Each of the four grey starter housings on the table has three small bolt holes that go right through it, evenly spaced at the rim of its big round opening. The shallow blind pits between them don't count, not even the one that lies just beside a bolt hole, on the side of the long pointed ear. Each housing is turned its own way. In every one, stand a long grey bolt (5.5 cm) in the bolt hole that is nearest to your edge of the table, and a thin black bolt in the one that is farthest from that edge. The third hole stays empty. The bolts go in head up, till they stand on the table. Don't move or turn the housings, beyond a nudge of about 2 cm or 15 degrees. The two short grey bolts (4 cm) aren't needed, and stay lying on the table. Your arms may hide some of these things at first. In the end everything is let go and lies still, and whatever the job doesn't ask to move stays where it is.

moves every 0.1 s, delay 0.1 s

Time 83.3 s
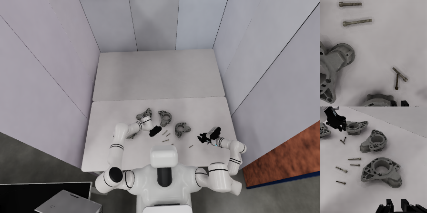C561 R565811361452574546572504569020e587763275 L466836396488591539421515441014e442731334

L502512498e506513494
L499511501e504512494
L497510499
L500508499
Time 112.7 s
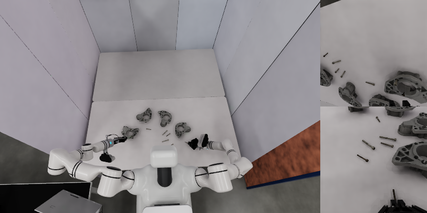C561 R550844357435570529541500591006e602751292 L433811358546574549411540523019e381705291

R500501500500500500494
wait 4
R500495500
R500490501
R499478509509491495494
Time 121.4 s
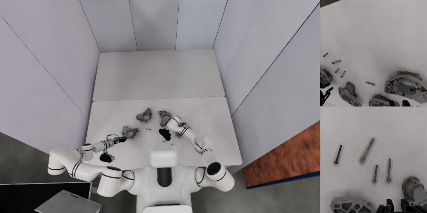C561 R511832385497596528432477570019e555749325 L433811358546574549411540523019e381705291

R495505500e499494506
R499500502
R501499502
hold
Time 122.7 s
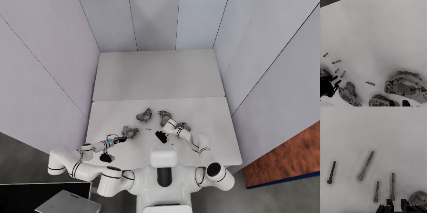C561 R509841384497596528432477570019e550747327 L433811358546574549411540523019e381705291

R499506500
R498507500
R499506499
R498505499e500495504
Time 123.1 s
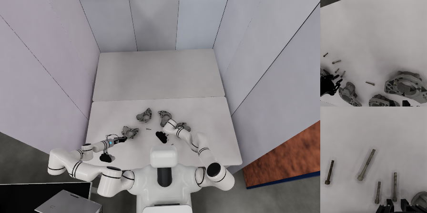C561 R510843384497596528433477570019e549747327 L433811358546574549411540523019e381705291

R499504500500500500495e500494506
R500501503500501500495
R500501502
R499502500
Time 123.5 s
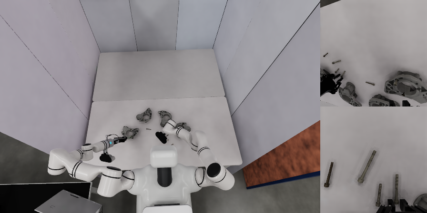C561 R510845384498596528433478571015e549746328 L433811358546574549411540523019e381705291

R498502499500500501485
R499501499500500501485
R500501500500500500493
R500501500500500500493
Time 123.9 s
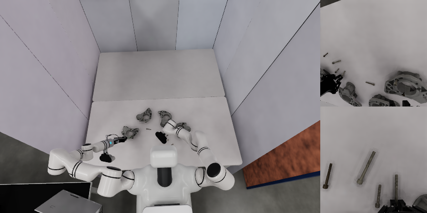C561 R509845384497596528433477571007e548746328 L433811358546574549411540523019e381705291

R500500500500500500493
hold
hold
hold
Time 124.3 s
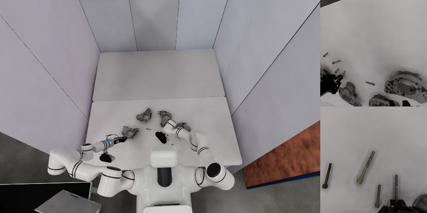C561 R509845384497596528433477571007e549746328 L433811358546574549411540523019e381705291

hold
R501495499
R501489499
R507475495499503500493
R513465490499505500493
R521469485496516501493
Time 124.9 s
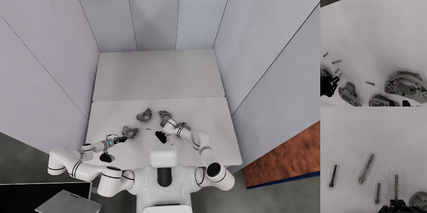C561 R509838381497596527435478573007e553745329 L433811358546574549411540523019e381705291

R526477480493527502493e521493506
R526485476491533502493e514494504
R525489476491534501493
R525495476491536500493
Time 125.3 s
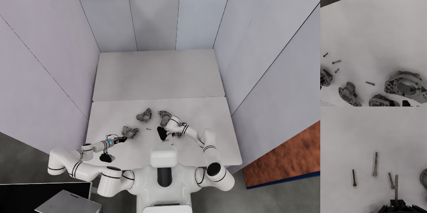C561 R519830373503599516470485594007e560744330 L433811358546574549411540523019e381705291

R523500474491537499493
R523506474492536497493
R523511473492536496493
R522518475494532495493
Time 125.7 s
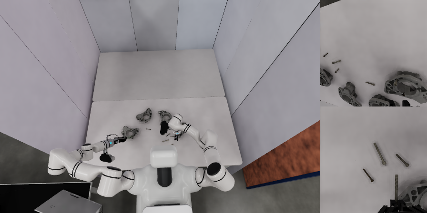C561 R530831362510599499530498595007e561746328 L433811358546574549411540523019e381705291

R521524476495528495493
R515526481496517497493
R510525489498508498493e502504497
R504520495500503499493e501500500
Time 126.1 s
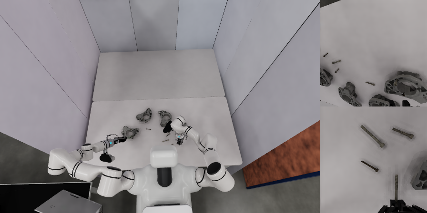C561 R537841354515598491554500584007e561749326 L433811358546574549411540523019e381705291

R501514499
R501509501
R500507500
R500505501
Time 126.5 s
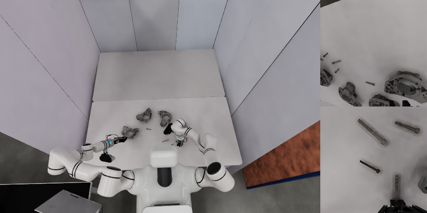C561 R537844354514599490555500583007e561749325 L433811358546574549411540523019e381705291

R500503501
R500501501500500500515
R500499501500500500515e505495504
R500499501501500500513e505495504
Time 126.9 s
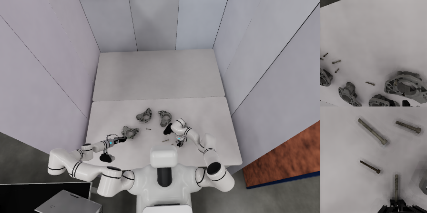C561 R537845353515598490555500584013e561749326 L433811358546574549411540523019e381705291

R500498503
R500499503
hold
hold
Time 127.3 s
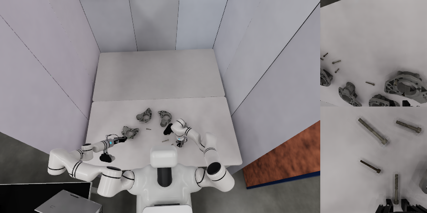C561 R537845354515599491555500584021e562748326 L433811358546574549411540523019e381705291

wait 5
R501494499
R501487499
R508477494509500514500
R514469491518500527500
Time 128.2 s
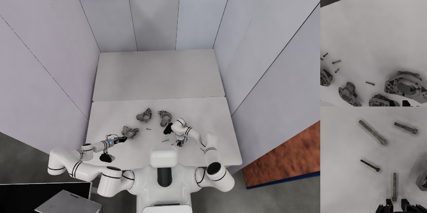C561 R534840354508600495554500584021e571749321 L433811358546574549411540523019e381705291

R529476484524502535500e615511396
R528486485518503525500e579504411
R529489480520503529500e562491388
R523494483522502532500
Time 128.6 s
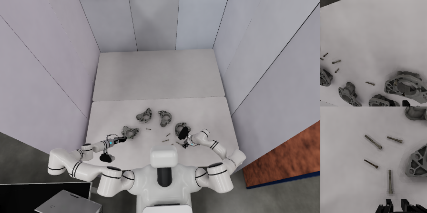C561 R539832352471594518552500586021e597751299 L433811358546574549411540523019e381705291

R524503480515505527500
R523504489510508518500
R515503497506507511500
R508504497503504507500
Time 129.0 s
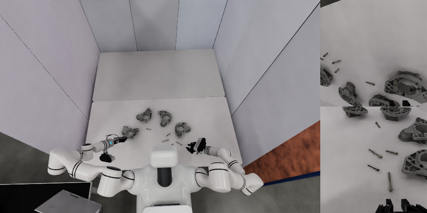C561 R548832348443573538554498584021e607747271 L433811358546574549411540523019e381705291

R501503497500501504500
R499501498
hold
hold
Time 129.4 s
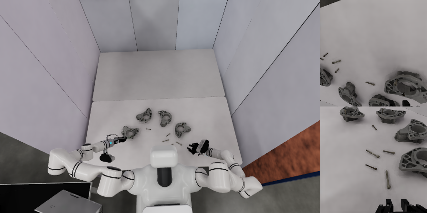C561 R548833347441571539555500584021e605749269 L433811358546574549411540523019e381705291

hold
R494500503
R490501506
R480505513501498500500
R476508517
R481505513
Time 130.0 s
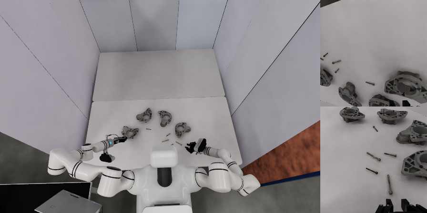C561 R542835351441571538554500584021e603751272 L433811358546574549411540523019e381705291

R486507510
R488511509500499500500
R488511508
R491509506
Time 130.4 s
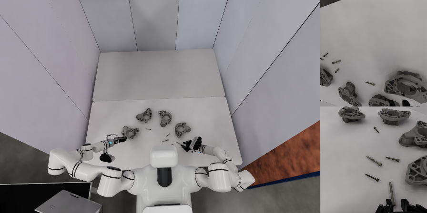C561 R537838354440571537553500585021e600754277 L433811358546574549411540523019e381705291

R494509504
R496508503
R497504502
R498504501
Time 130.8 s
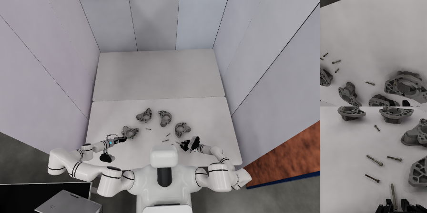C561 R535841355440571537553500585021e598756279 L433811358546574549411540523019e381705291

R499506501
R499505501
R499503502
R500503502
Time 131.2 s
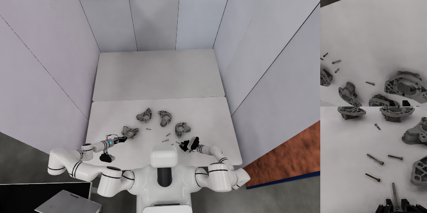C561 R535843355440571537553500585021e597757279 L433811358546574549411540523019e381705291

R500503501501500500493
R500502500501500500493
R500502500500500501495
R501502500
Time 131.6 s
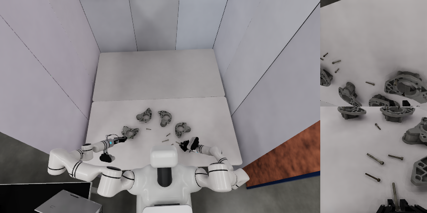C561 R535844355440570538553500585015e596758279 L433811358546574549411540523019e381705291

R500501500499500500485
R500501499500500499485
R500501500500500499492
R501501500500500500492
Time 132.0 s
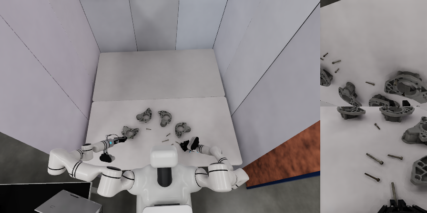C561 R534844355440570538553500585008e596758280 L433811358546574549411540523019e381705291

R501501500500500500492
hold
hold
hold
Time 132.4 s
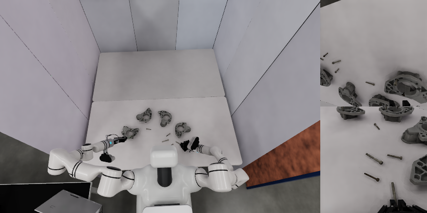C561 R535844355440570538553500585008e596758280 L433811358546574549411540523019e381705291

hold
R500495500
R500490500
R502474505508492495492
R504463510515484490492
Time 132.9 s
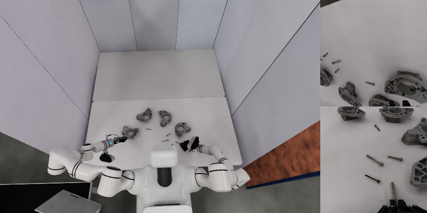C561 R534841355440570537551498586008e598756280 L433811358546574549411540523019e381705291

R505466514523474484492
R506474514528467479492
R504481513529466478492
R504485514529465479492
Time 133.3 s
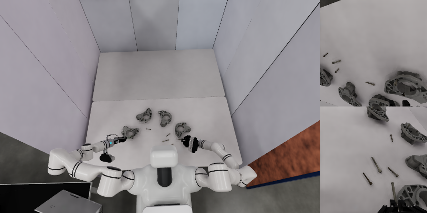C561 R536829360442571539511459591008e604751282 L433811358546574549411540523019e381705291

R504488514528465479492
R504489515528466479492
R502490514528465478492e503496510
R502491515528466478492e502496510
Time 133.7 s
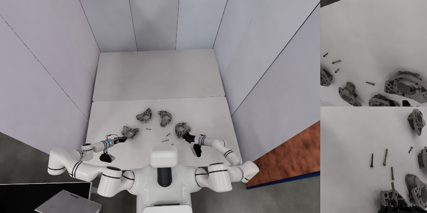C561 R538825366444572540446431549008e607747288 L433811358546574549411540523019e381705291

R501492514528465478492
R502494514527465478492
R504494515527465478492
R504495515527465478492
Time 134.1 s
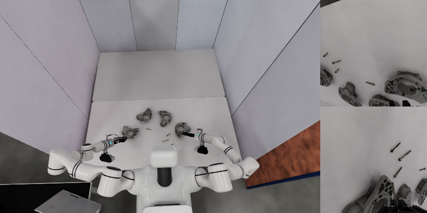C561 R539823371445573541418443492008e608745292 L433811358546574549411540523019e381705291

R503496515526466479492
R503497516526466479492e498499511
R503499515522471481492e497501510
R501501513518476485492
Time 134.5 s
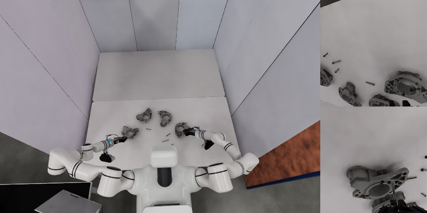C561 R541823377448573543428489431008e608743297 L433811358546574549411540523019e381705291

R499501507510486492492
R498500504502497499492
R497500501
R498499501
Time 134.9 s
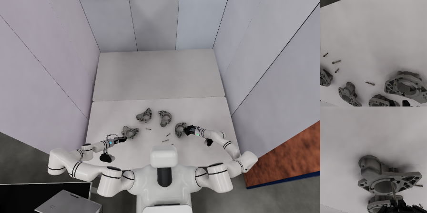C561 R541824379448573543437500423008e607743298 L433811358546574549411540523019e381705291

R498499500
R498499500
hold
hold
hold
